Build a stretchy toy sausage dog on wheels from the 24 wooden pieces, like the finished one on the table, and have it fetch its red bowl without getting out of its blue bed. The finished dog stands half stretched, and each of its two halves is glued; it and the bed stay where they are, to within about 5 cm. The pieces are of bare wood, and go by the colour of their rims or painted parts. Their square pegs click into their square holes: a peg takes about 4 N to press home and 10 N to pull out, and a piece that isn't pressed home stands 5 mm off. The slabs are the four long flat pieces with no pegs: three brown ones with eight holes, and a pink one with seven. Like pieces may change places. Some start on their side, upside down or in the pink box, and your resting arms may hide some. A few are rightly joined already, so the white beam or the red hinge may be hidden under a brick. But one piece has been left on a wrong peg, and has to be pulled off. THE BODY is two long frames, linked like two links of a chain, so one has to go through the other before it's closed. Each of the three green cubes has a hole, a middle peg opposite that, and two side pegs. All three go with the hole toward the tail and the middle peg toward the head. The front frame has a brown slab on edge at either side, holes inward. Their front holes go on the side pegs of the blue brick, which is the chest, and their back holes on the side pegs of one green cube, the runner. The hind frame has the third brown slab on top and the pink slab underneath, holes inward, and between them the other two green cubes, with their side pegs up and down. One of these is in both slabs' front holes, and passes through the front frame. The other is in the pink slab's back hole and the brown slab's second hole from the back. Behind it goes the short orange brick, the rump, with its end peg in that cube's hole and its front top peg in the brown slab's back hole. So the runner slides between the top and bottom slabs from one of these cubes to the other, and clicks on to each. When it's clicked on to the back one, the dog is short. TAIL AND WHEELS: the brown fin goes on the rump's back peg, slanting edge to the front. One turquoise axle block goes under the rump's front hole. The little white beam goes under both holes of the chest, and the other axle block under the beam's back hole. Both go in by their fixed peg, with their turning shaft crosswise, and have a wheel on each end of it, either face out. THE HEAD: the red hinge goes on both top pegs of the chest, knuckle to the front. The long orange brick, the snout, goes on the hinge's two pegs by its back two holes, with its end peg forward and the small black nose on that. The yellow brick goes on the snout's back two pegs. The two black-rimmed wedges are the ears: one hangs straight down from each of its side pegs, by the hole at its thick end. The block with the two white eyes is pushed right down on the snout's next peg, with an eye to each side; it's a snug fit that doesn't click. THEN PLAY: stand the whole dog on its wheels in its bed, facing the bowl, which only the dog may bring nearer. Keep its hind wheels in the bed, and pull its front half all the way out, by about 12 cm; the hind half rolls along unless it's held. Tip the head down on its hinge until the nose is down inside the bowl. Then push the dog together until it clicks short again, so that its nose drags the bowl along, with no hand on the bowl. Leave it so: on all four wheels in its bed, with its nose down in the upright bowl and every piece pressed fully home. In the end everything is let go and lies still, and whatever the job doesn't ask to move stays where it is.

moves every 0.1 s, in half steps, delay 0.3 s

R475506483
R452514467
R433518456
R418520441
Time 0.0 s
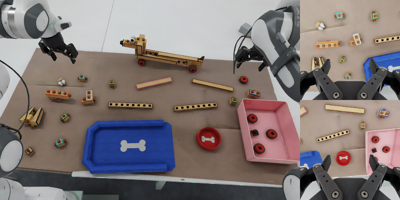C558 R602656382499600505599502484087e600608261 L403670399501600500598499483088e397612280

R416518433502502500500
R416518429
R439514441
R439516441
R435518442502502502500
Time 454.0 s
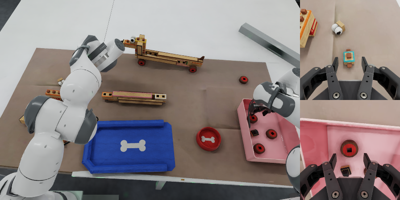C558 R646731367500600500600500502065e606610269 L401729432430571506507499600055e430644316

hold
hold
hold
hold
hold
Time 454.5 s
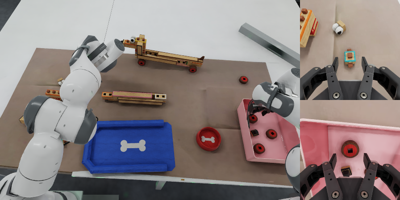C558 R645731367500600500600500502065e606611270 L401729432430571505507500600055e430644315

R500516500 L488522503
R500530500 L478538503
R500542500 L472550504
R500538500 L476542505
R502536502 L480540507
R502532504 L485534511
R502528504 L485534513
R502526504 L485532513
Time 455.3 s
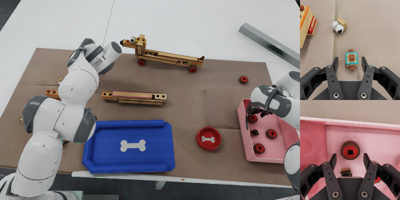C558 R645735367500600500600500501065e606611271 L397735431431572504507501600055e429644316

R502522504 L487528513502498506500
R500520504 L489526513502498506500
R500520504 L489524515504498506500
R500520504 L489524517504498504500
R502520502 L489524517504498504500
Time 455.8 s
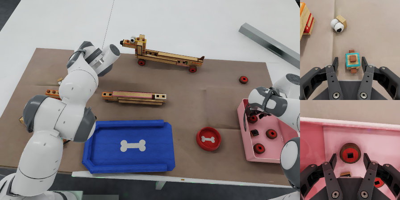C558 R645740367500600500600500501065e605612274 L395739430431572504508502600055e428645317

R502516502 L489520515504498504500
R502512502 L493516514504498504500
R502508504 L495512512504498504500
R500506504 L497510512504498504500
R500506504 L497508512504498504492
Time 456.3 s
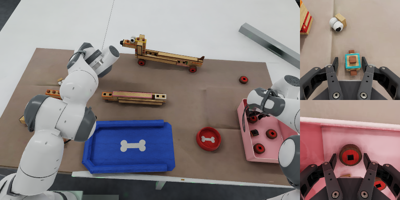C558 R645742367500600500600500501065e605612275 L394741431431572504508502600055e428646318

R502504504 L497508512504498504492
R502502504 L497508512504498504492
L497506512504498504500
R502498504 L497500512
R502496504 L497496510
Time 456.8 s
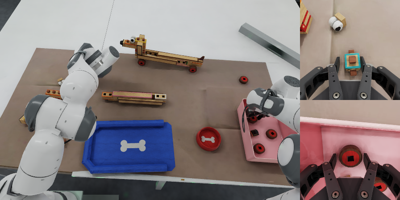C558 R645743367500600500600500502065e605613276 L394742431431572504508502600048e428646318

R502496504 L496492508
L498494504
L498494500
hold
R500502498498500500460 L500498496498500502460
